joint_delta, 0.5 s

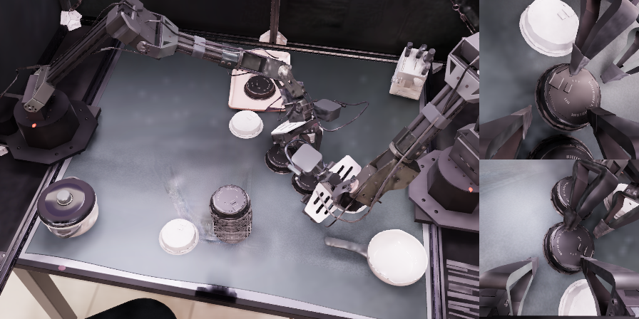R joints 37 10 46 -56 50 105, -53 -165 23, 50 38 -78, 82 -48 29, 54. L joints 14 49 -25 -43 55 55, 11 -141 22, -52 -38 -77, -82 47 33, 54. Camera -718 -121 982, 59 11 -80, 18 -98 0

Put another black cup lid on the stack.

R468489519482495506500 L455483526492486495499
